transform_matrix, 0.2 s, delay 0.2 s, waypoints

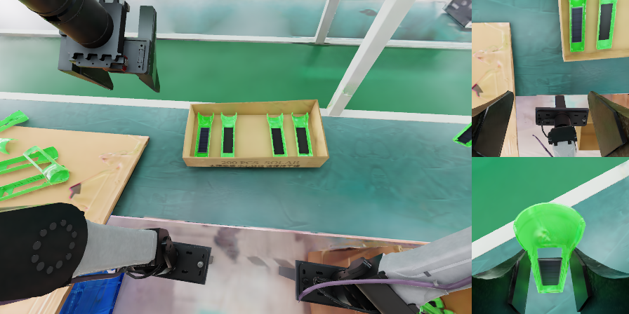R 453 -588 165, 79 -37 -50, -44 -90 -3, 42. L 277 258 312, 44 1 -90, 3 -100 0, 87. Camera 23 28 549, 46 8 -88, 13 -99 -2
right matrix: 0.435 -0.436 0.788 0.453 -0.240 -0.900 -0.365 -0.588 0.868 -0.030 -0.496 0.165; gripper: 0.042
left matrix: 0.896 0.025 0.444 0.277 0.022 -1.000 0.013 0.258 0.444 -0.002 -0.896 0.312; gripper: 0.087

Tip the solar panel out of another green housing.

right matrix: 0.216 -0.476 0.853 0.475 -0.121 -0.880 -0.460 -0.659 0.969 -0.004 -0.248 0.177; gripper: 0.000
